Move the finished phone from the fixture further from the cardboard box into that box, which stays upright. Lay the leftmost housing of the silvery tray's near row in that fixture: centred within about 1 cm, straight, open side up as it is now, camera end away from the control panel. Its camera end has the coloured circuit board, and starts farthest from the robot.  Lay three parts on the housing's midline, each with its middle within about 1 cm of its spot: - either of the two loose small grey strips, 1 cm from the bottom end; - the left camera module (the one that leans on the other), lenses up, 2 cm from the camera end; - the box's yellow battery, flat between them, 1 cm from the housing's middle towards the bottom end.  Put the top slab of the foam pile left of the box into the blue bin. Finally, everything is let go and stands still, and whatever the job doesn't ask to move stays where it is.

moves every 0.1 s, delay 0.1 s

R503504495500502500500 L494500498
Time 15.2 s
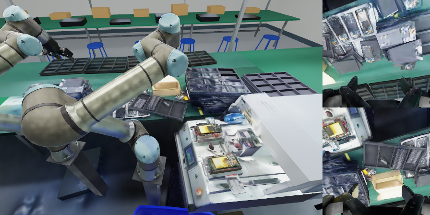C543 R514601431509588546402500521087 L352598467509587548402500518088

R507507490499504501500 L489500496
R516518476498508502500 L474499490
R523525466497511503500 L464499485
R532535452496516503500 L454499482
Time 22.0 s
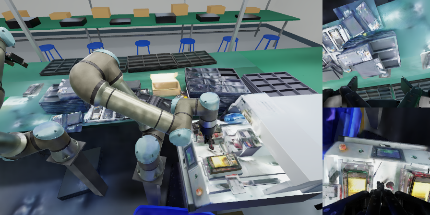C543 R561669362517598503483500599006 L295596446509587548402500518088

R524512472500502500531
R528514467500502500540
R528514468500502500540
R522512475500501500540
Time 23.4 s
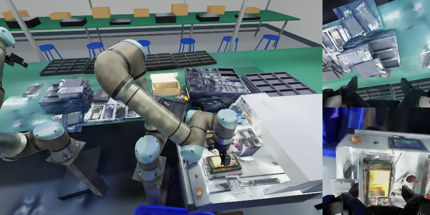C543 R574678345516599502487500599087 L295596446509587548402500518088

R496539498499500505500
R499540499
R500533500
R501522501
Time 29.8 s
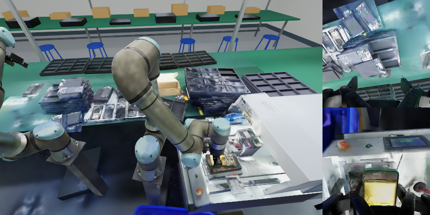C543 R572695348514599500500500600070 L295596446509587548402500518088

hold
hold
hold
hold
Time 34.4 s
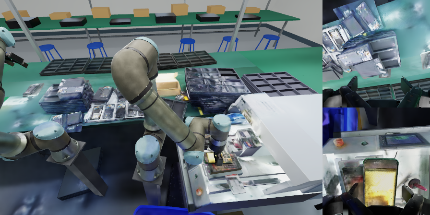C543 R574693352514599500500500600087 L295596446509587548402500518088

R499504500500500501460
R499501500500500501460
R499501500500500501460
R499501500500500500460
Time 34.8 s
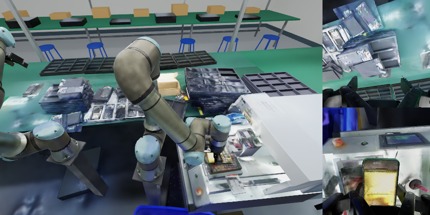C543 R574695352514599500500500600070 L295596446509587548402500518088

R499501500500500500460
R499496500500500500460
R499491500
R500484500
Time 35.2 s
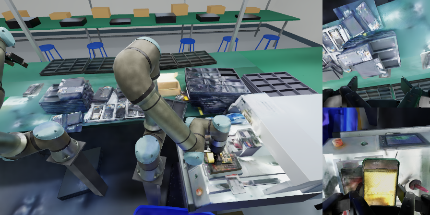C543 R574694352514599500500500600070 L295596446509587548402500518088

R501481500
R501476500
R501473500
R501469500
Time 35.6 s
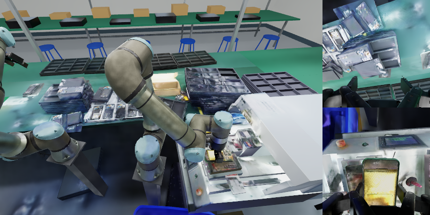C543 R574687352514599500500500600070 L295596446509587548402500518088

R500467501
R494467508
R489468514
R478473526
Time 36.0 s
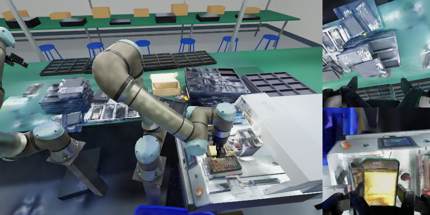C543 R572676354514599500500500600070 L295596446509587548402500518088

R471477534
R464483544
R461488547
R457492552
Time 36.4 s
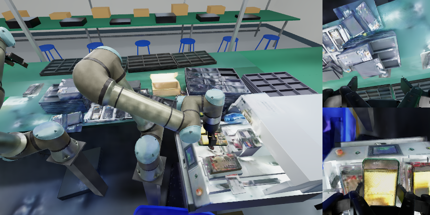C543 R562668367514599500500500600070 L295596446509587548402500518088

R454494556
R452495559
R452495559
R452494559
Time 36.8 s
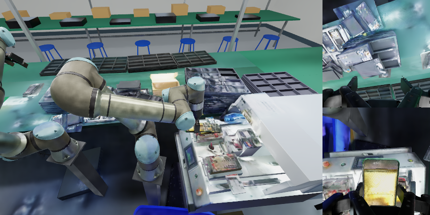C543 R545666388514599500500500600070 L295596446509587548402500518088

R453494559
R453495559
R454495559
R457495562
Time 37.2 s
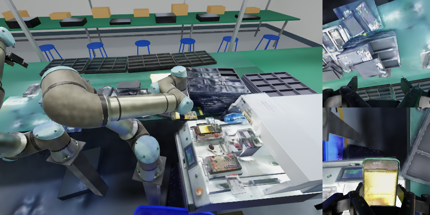C543 R528664410514599500500500600070 L295596446509587548402500518088

R460495564
R465496567
R468496569
R474496572500499503490
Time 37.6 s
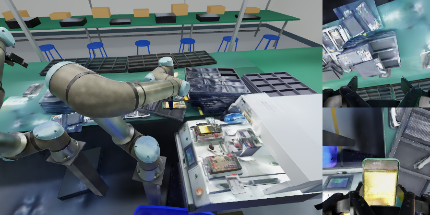C543 R514662433514599500500500600070 L295596446509587548402500518088

R478497573500497505490
R484498574500496508490
R488499575500496507490
R494500575499497507490
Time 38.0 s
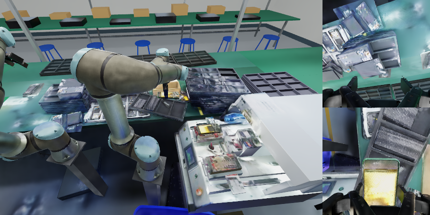C543 R507661460507600500497500600070 L295596446509587548402500518088

R497500575499497507490
R500501576499497508490
R500500576500497507490
R500503572500497507490
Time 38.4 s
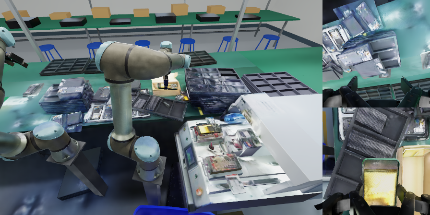C543 R506661488498600499493501600070 L295596446509587548402500518088

R499504567500497506490
R497511557499498511490
R495515550498499515490
R496516534498500514490
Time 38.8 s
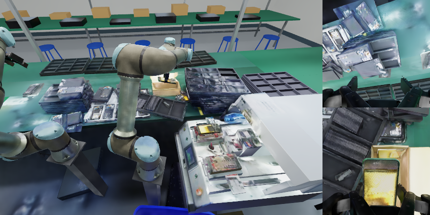C543 R506664511487599498490500599070 L295596446509587548402500518088

R498512523499500510490
R499506509500500504490
R500502504
hold
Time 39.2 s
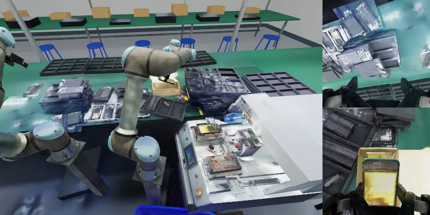C543 R505668519476597497490500599070 L295596446509587548402500518088

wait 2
R502504500500500503490
R505508500500499505490
R510519500499499509490
R513526501498499512490
